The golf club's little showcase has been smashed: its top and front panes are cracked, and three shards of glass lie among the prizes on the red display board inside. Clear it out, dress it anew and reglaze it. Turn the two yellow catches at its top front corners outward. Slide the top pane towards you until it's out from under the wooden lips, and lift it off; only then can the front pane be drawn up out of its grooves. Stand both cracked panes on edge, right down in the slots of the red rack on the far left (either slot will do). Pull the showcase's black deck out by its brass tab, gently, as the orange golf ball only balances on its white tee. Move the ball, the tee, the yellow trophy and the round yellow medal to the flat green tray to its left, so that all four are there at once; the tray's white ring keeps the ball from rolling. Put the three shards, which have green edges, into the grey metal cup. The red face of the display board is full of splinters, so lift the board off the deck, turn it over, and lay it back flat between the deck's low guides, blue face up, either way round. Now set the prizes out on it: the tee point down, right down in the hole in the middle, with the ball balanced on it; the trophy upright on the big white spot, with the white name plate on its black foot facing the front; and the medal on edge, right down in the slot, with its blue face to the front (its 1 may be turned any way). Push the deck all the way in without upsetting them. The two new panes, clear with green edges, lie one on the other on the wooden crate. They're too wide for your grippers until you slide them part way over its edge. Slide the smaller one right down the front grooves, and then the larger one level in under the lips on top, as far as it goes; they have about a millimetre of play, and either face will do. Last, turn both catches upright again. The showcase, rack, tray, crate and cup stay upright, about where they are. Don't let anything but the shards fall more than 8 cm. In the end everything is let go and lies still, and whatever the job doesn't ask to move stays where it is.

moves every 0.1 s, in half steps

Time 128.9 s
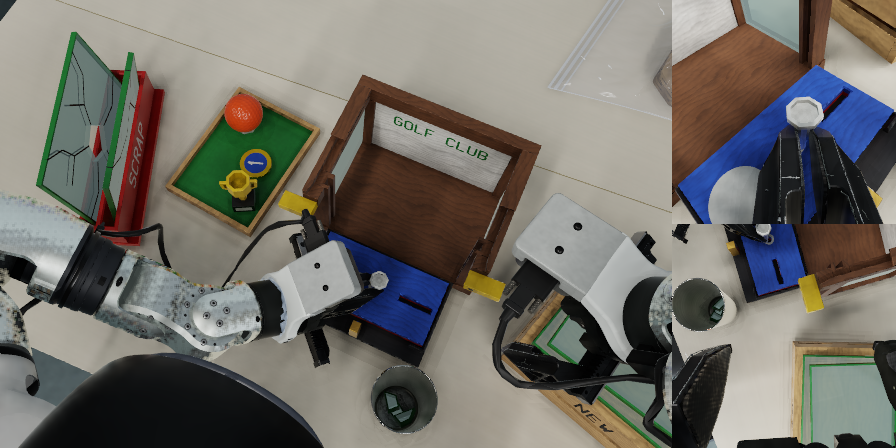C569 R540627282468590528565500576083e558588228 L512660296583547531533504406006e435617293

L503482501
L505482502
L506482503501498493494
L506482503501498493494
L508482503501500493494
L508482503501500493494
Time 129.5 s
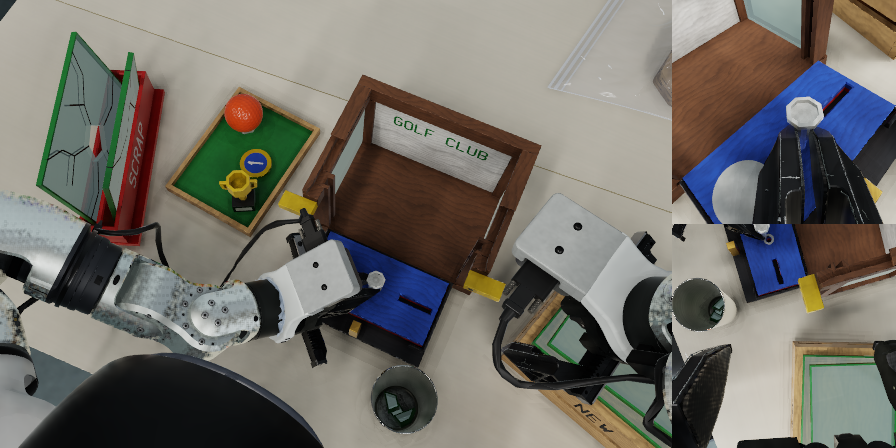C569 R540627282468590528565500576083e558588228 L512660296582549531534504406006e435616293

L508484503501500493494
L508486503499500494494
L505490502
L503494501
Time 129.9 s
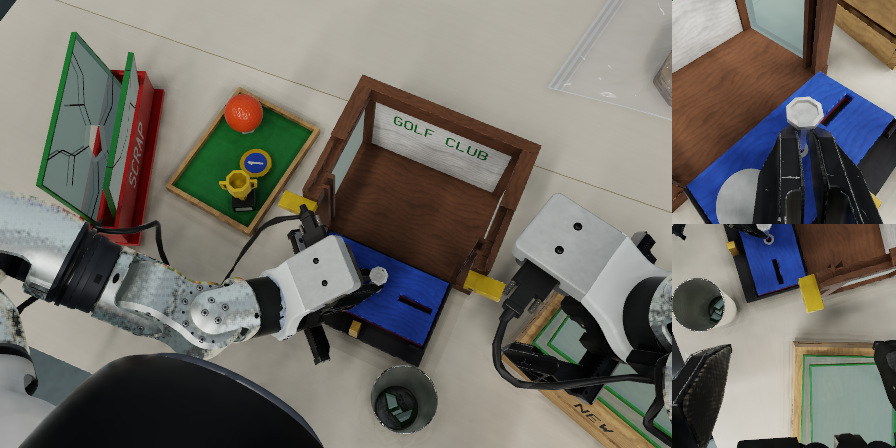C569 R540627282468590528565500576083e558588228 L513659297583547532534503406006e435616293

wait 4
L501504502
L502510504
L500510504
L501508502
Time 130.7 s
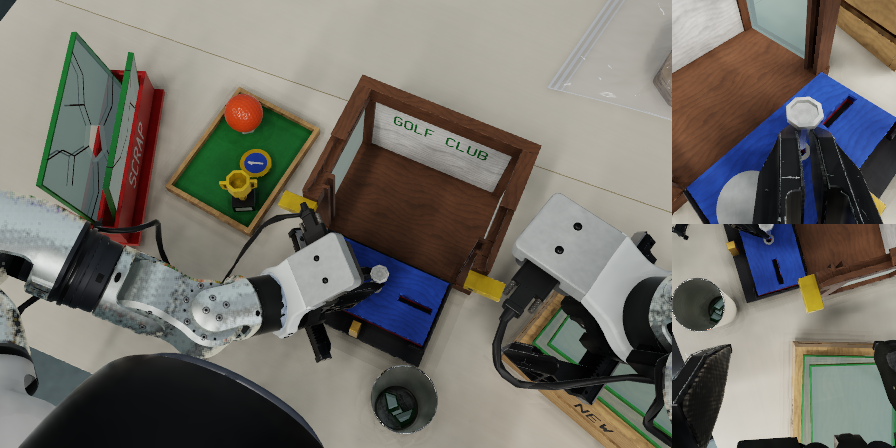C569 R540627282468590528565500576083e558588228 L513659297583546532535502406006e435616293

L500504500
L499504498
L499504498
L500504500
L500504500
L500504500
hold
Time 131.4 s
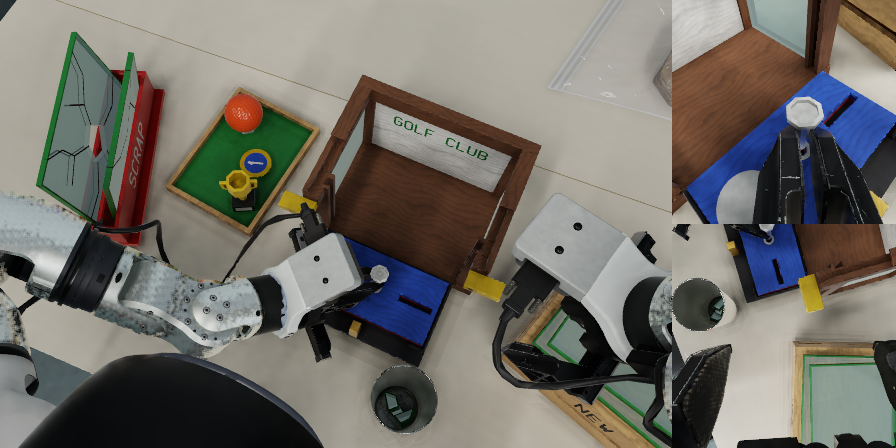C569 R540627282468590528565500576083e558588228 L513659297583546532534502406006e435616293

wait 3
L499504498
L499506498501500502494
L500506500
L500504500
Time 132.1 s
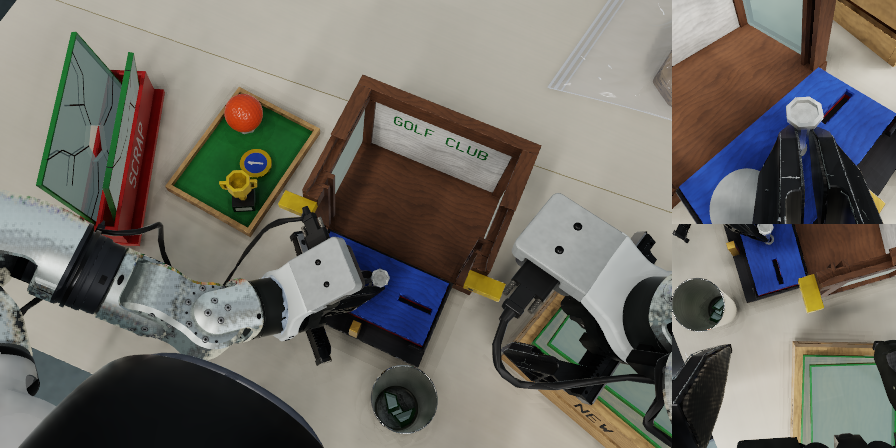C569 R540627282468590528565500576083e558588228 L513660297583547531534502406006e435617293

L498508501
L498510501
L498514501
L500514500
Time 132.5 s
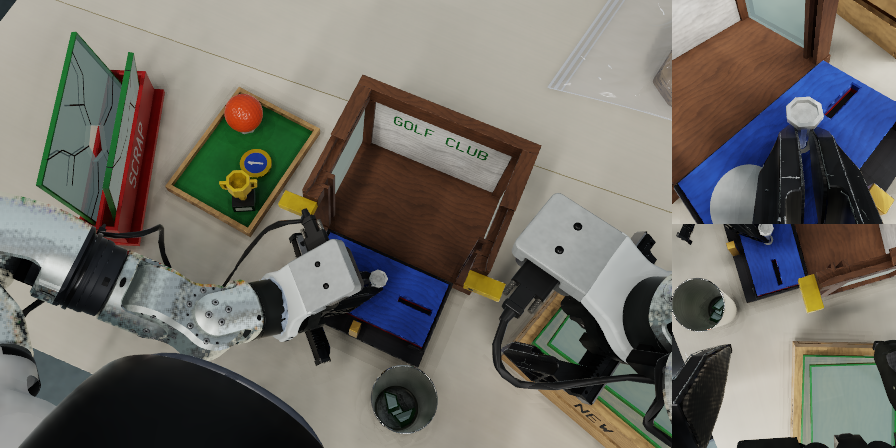C569 R540627282468590528565500576083e558588228 L513662297582547532534503406006e435618293

L501508502
hold
hold
hold
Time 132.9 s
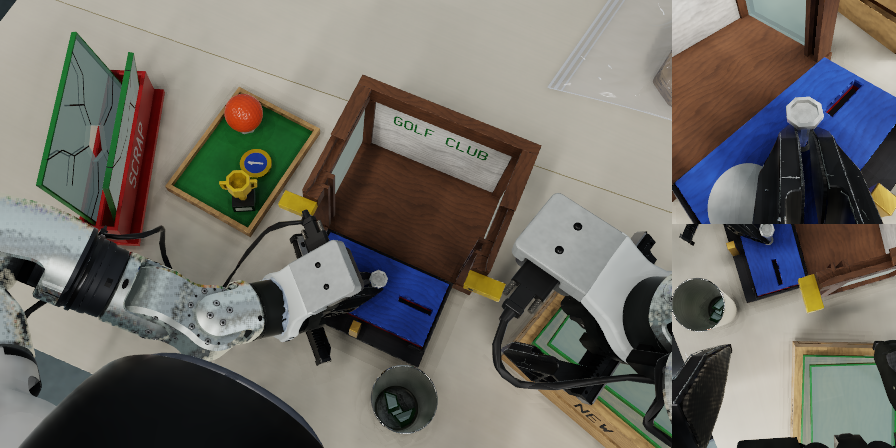C569 R540627282468590528565500576083e558588228 L513663297582547532534503406006e436618293

hold
L500500500500500500514
L500500500500500500512
L500500500500500500509
hold
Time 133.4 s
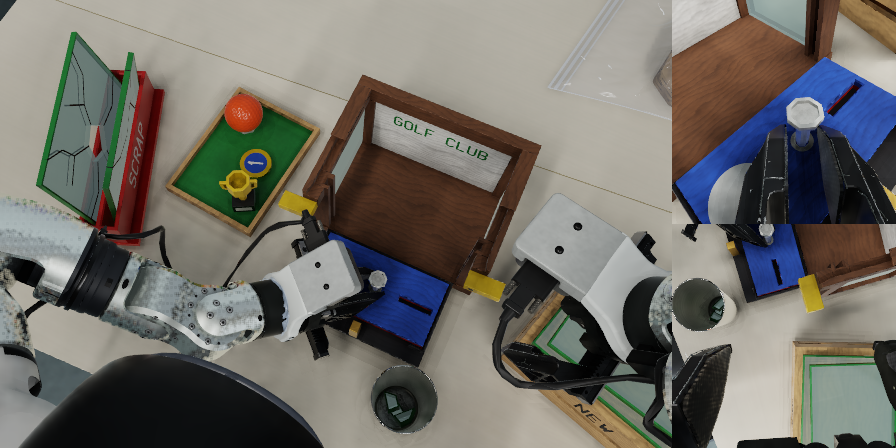C569 R540627282468590528565500576083e558588228 L513663297582547532534503406017e435618293

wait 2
L491492496
L480484492
L474478484
L472476485
